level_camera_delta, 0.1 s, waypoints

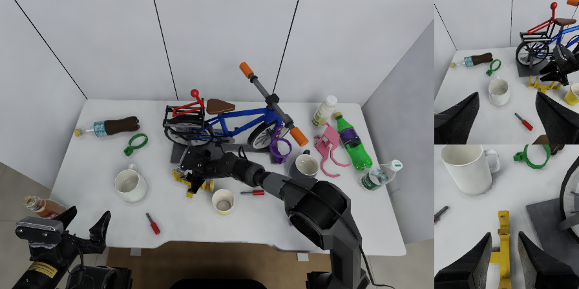R -110 753 318, -67 71 21, 30 0 95, 34. L -295 558 134, 13 48 87, 99 -1 -14, 74. Camera 850, -1 87 49, 100 1 0

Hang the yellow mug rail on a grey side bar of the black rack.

R489509504501498500499 L500499501500501500501
